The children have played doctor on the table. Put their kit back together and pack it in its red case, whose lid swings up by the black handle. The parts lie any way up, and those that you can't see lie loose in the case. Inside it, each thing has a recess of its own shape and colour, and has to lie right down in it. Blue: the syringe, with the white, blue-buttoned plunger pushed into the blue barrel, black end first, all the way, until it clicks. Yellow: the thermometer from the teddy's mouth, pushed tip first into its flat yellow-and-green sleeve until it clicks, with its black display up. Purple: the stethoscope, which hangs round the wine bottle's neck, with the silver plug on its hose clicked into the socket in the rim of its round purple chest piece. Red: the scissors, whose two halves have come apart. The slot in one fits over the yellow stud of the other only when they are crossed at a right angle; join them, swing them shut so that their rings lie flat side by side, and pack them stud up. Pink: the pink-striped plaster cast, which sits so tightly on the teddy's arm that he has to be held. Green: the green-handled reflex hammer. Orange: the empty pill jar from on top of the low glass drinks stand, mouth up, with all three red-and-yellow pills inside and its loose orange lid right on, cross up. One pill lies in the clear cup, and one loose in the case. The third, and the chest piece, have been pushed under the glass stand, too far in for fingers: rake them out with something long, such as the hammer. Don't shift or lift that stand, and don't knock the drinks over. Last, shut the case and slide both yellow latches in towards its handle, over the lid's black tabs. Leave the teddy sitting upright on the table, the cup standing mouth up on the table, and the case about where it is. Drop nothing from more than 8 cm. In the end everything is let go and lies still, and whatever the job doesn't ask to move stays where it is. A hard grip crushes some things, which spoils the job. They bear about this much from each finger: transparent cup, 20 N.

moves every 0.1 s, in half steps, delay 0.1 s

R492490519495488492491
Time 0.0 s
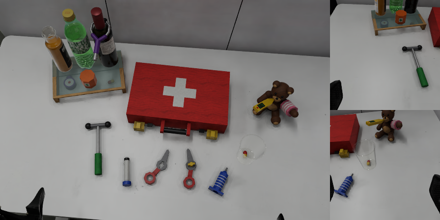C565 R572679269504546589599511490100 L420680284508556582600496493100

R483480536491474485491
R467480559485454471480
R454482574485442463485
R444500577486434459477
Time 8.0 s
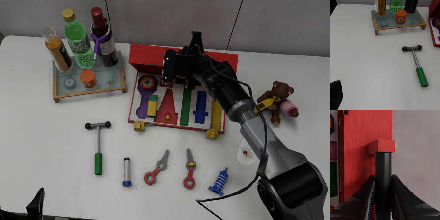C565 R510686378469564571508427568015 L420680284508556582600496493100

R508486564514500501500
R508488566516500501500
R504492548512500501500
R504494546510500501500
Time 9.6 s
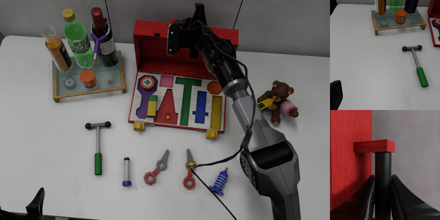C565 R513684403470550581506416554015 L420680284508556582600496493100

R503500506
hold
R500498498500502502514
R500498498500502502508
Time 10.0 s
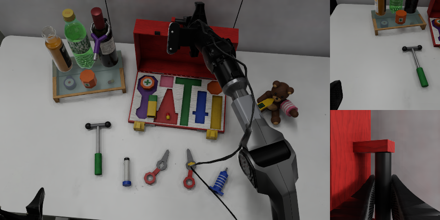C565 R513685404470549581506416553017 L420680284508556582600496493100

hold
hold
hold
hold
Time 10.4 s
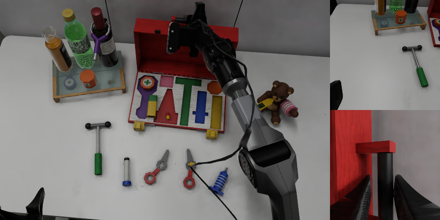C565 R513685404470550581508416554023 L420680284508556582600496493100

R502496500
R502494500
R502496500
hold
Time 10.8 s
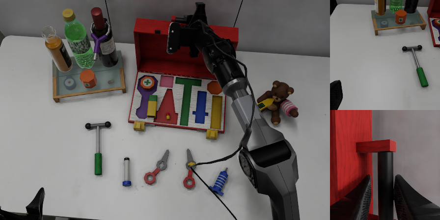C565 R513685404470549582508416554023 L420680284508556582600496493100

hold
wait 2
R501496494
R503490488
R506482479
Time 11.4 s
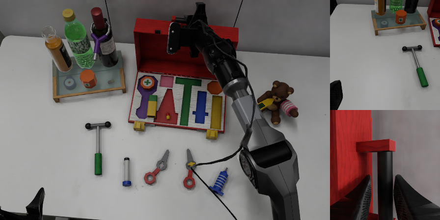C565 R513684403470550582508416554023 L420680284508556582600496493100

R510478473
R511474467
R513470463
R508478473 L493490513495506514500
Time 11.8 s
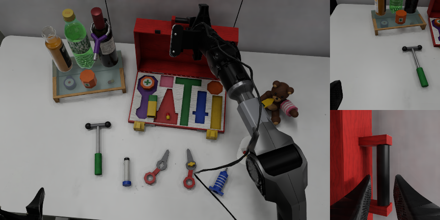C565 R515681398470550582507416554023 L420680284508556582600496493100

R503488488 L486482523491512531500
R500498496 L478476542484520552492
R498504498 L473472555481528564492
L473480561480534570490
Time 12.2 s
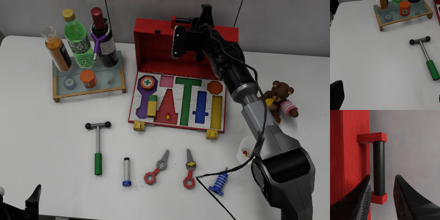C565 R516679396470549582508416553023 L418680288502564577598513487095

L475488562480538572494
L479498562480542572492
L483502562478544570495
L487504561478546568493
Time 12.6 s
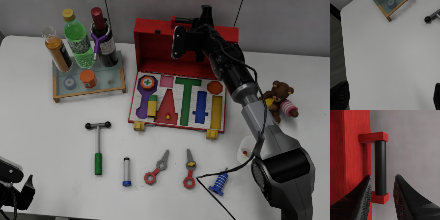C565 R516679396470549582508416553023 L413680296490574567581545462084

L489504561478546566495
L496506565478548566492
L500506568477550564495
L509504578477552562493
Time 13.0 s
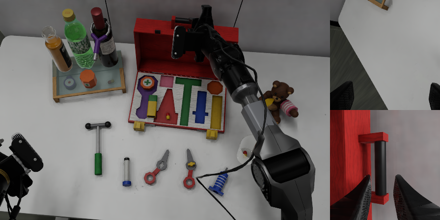C565 R516679396470549582508416553023 L411683305477578558547561437075

L513502583477554560495
L524502596475556558493
L531502606475556558495
L542508617475556556500
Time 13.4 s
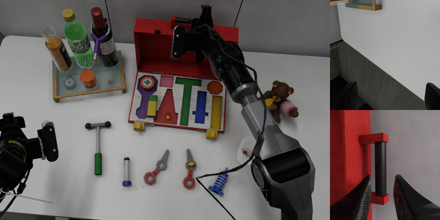C565 R516679396470549582508416553023 L413685318467578553505558419067

L551512624477556554500
L559522625478552548500
L563528625480548544500
L565538619483544538500
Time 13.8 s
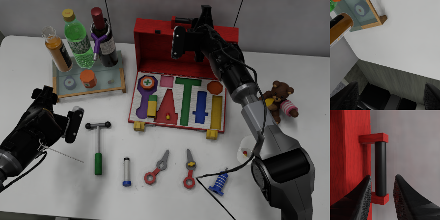C565 R516679396470549582508416553023 L421689337459576551465539415065

L566544617483540536500
L566552611485538531500
L567558607486536529500
L567568599486534527500
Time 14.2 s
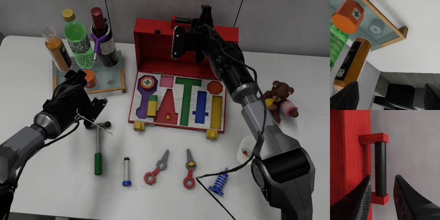C565 R516679396470549582508416553023 L430699355456573552442521421065

L566574595488532527500
L559570581490528523500
L552564568492524519500
L540548549495518512500
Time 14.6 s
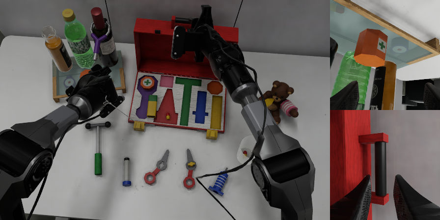C565 R516679396470549582508416553023 L440712369454571553429506430065

L531534537497514510500
L522516522499508506500
L515504515500506504500
L511498507
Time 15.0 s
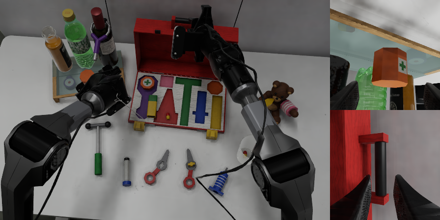C565 R516679396470549582508416553023 L443718374454571554424500435065

L506496505
L506496505
L506496503
L506498503
hold
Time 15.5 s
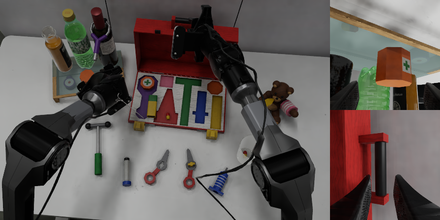C565 R516679396470549582508416553023 L444718375454570554424500436065

hold
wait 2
L485510507500498500500
L475518512500496500500
L471520515500494500500
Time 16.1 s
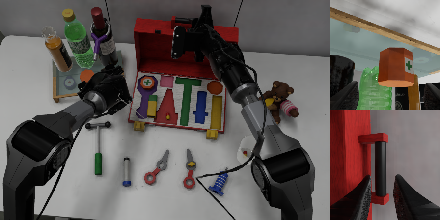C565 R516679396470549582508416553023 L444719375454570555423500436065

L471522519
L477518518
L483516517
L487514515
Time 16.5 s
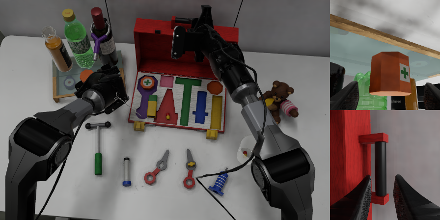C565 R516679396470549582508416553023 L441722377452570553424498435065

L487512515
L487512515
L487512513
L489510513
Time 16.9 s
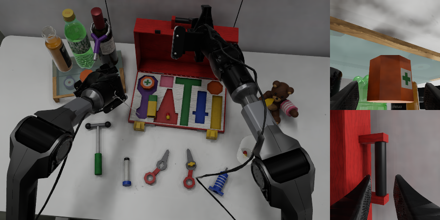C565 R516679396470549582508416553023 L439724379452570553424498435065

L491506511
L495504506
L494502505
L496502504
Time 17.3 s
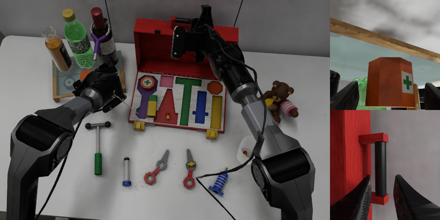C565 R516679396470549582508416553023 L439725380453570554424498435065

L496502504
L496502504
L496502502502498498460
L496500502502498500460
L498500500502500500460
L500500500500500500460
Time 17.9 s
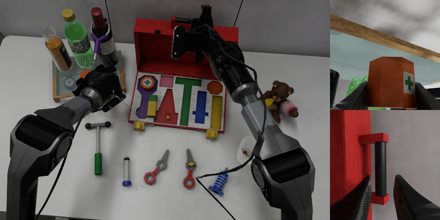C565 R516679396470549582508416553023 L438725380453570554425500434044

L500500500500500500460
L498500498500500500460
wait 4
R498502482489504513500 L500482498
R497504462478508526500 L500464496
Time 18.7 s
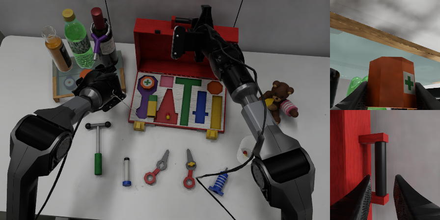C565 R516679396470549582508416554023 L438725381453570554424500434044

R494504430464514545508 L516444477499494486490
R490504409453518558508 L533428459500488472490
R486502389445520565510 L552426431500480454490
R485498379443522565506 L571434412499476440490
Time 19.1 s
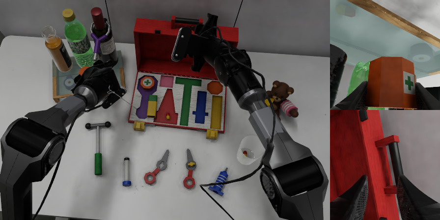C565 R515678385464556575531431566031 L440717378458573553428509431044

R485494371441522565508 L579440397496474434490
R482492365441522565505 L583444392496474430490
R480490361441520563507 L583446390494476430490
R480490359441518561505 L583446390492478430490
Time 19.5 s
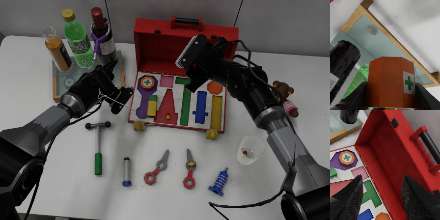C565 R513675364452561563559469575041 L451706362477585547446529421044

R478490359441518559508 L583446390492480430490
R478490359439518560506 L583446388490480429490
R476492360437518560509 L581446389488480429490
R474492360437516560506 L579446387486478429490
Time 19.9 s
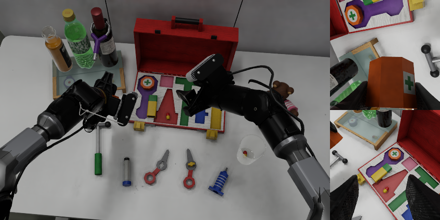C565 R511672341438561550570514570050 L462697344504590542469541414044

R472490366435516560508 L578446385482478427490
R473488370435514560505 L576446385479478425490
R472488382433514558500 L575444387475476422490
R473488392433514558500 L573442389473474420490
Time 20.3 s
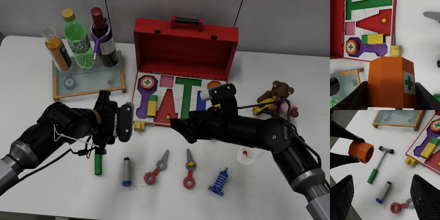C565 R507670319424553538565558549059 L472689326533587536497539408044

R472486408431514556500 L569440398469472420490
R473484420431514556500 L566440408465472423490
R475484442438512550500 L560442425461470425490
R478484458446510543500 L555444437458468427490
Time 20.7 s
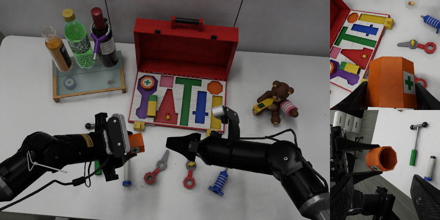C565 R504669305414541530547587516059 L482681309561573530524519405044

R482488473459506532500 L547452458460468437490
R486490483468504525500 L538458475463470447490
R491492489481500516500 L527468488473476462490
R493494491491498509500 L522474494477482472490
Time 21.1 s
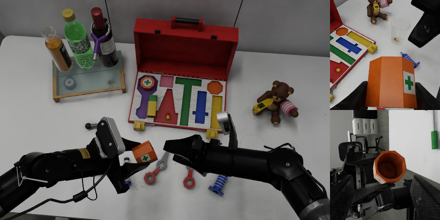C565 R502667302410533528532595493059 L488675302577558528542489410044

R495496492496496504500 L514480497486490481490
R495498492 L510484497493496489490
R495498492 L508490497497498492490
R495498492 L506490499
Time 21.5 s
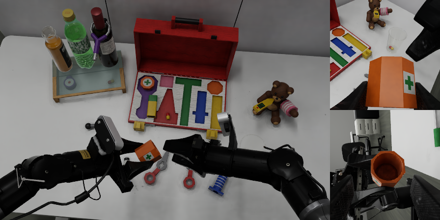C565 R501667302409532528530595491059 L490674302580553529546478414044

R495498494 L504492500
R498500496 L504490500
L504492498
L502494498
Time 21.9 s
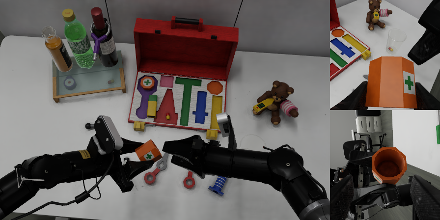C565 R501666301408531526529595490059 L490673302580552529546477414044

L502496500
hold
hold
hold
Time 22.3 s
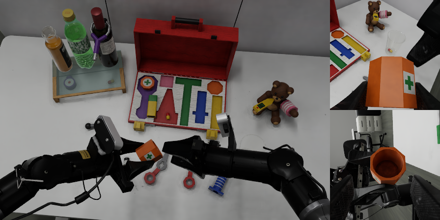C565 R501666301408531526529595491059 L490673302581552529546477414044

R482512506
R470520507500500496500
R469520509
R473516512
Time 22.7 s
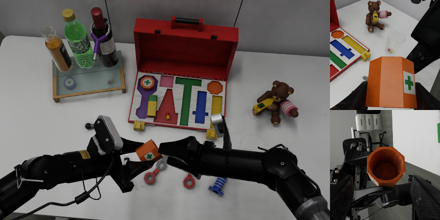C565 R498668301408531524530595491059 L490673302581552529546477414044

R475510514
R477506514
R485500513
R487498513
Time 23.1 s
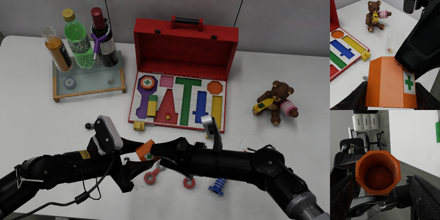C565 R494672301409533524531594489059 L490673302581552529546477414044

R487496513
R483496514
R487496513
R489496511
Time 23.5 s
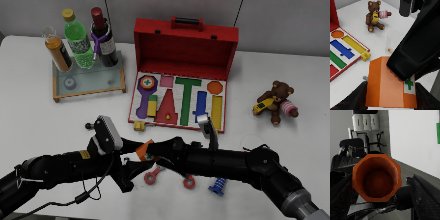C565 R492672302409533524531594489059 L490673302581552529546477414044

R489496511
R491494511
R493492511
R497492510
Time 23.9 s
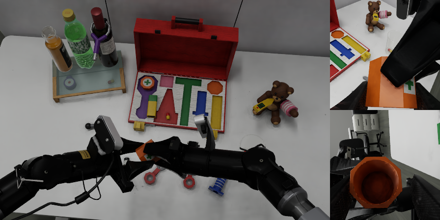C565 R491673302409533524531594489059 L490673302581552529546477414044

R497492508
R497492508
R497492508
R499494508504500500460
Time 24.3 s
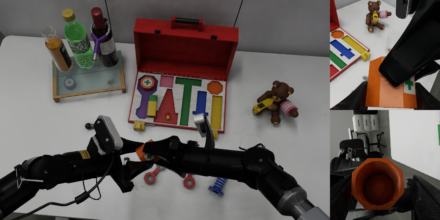C565 R491673303409533525531595490059 L490673302581552529546477414044

R500496504502500500460
R500498502502500500460
R500500500502500500460
R500500502502500500460
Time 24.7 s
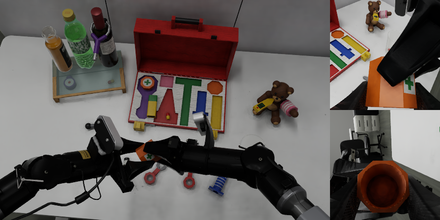C565 R490672303409532525531595491044 L490673302580552529546477414044

R500500502502500500460
hold
hold
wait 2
L500500498500500500514
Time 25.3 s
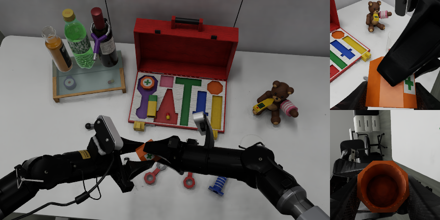C565 R490672303409532526531595491044 L490673302580552529546478414044

L500500498500500500511
L500500498500500500509
hold
hold
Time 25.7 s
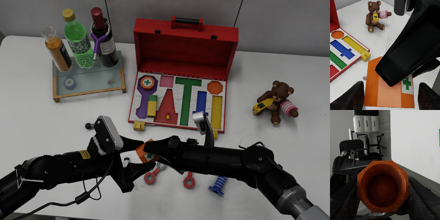C565 R490672304409532526531595493044 L491673302581552529546477414054

hold
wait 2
L492498499
L486494497
L478490496
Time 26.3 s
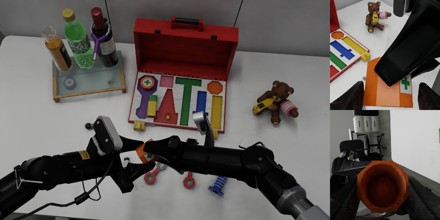C565 R490672304409532526531595492044 L490672302581551530546478414054

L473490490
L469488487
L464484483
R508506501501494486490 L475490488
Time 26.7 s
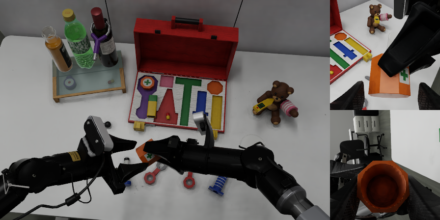C565 R490672304409532526531595492044 L486669300581550530546478414054

R514514503502490472490 L485496493
R538542517502492450490 L494500497
R561570533500498434490
R581586549500510430490
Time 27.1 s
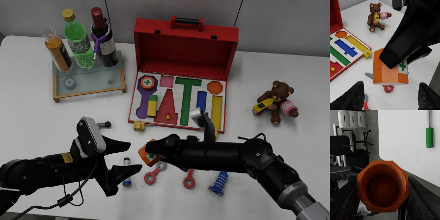C565 R493674304414546522546588495043 L484668299581551530546478414054

R591588558502516432490
R598582564505522437490
R602574567507524441490
R605564571511528445490
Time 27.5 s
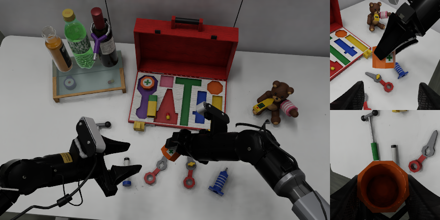C565 R506688312438574527575566490043 L483668299581551529546478414054

R605558577515528446490
R607550581522528448490
R608546583524526450490
R608538585528522449490
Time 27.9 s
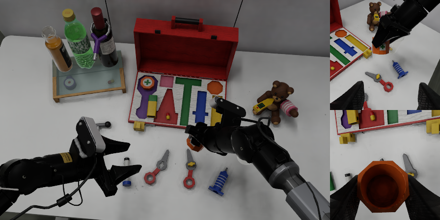C565 R522698322467586538589542482043 L483668299581551529546478414054

R606536587530520451490
R598534592536512451490
R591536597540506450490
R566538589538494457490
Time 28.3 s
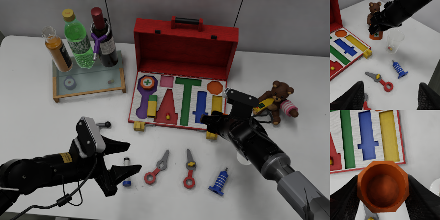C565 R538704336497584554595519477043 L483668299581551529546478414054

R543536581535486465490
R517532561524482476490
R504530544517482483490
R498520524509486489490
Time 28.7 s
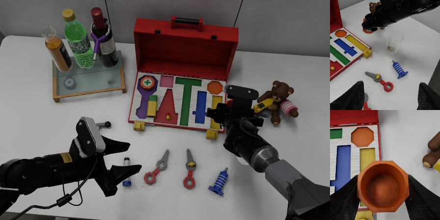C565 R545710349509572569599504484043 L483668299581551529546478414054

R501512510504492496490
R502508502
R502508498
R502508498
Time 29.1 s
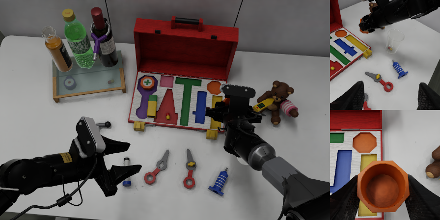C565 R545711351508570571599502487043 L483668299581551529546478414054

R502508498
R502506498
R502504498
hold
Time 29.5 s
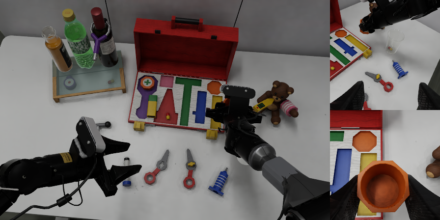C565 R545711351507570571599501488043 L483668299581551529546478414054

hold
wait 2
R494502523
R490506547
R481510584502500500490
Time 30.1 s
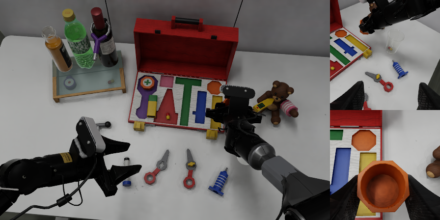C565 R545713352508571570599501489043 L483668299581551529546478414054

R475512607504502500490
R474522615
R476528615
R482538594504502500490
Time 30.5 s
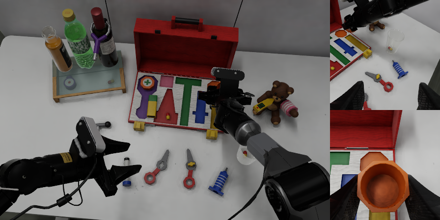C565 R541717369507570571599501489043 L483668299581551529546478414054

R488544573
R495538541
R500526520
R501510510
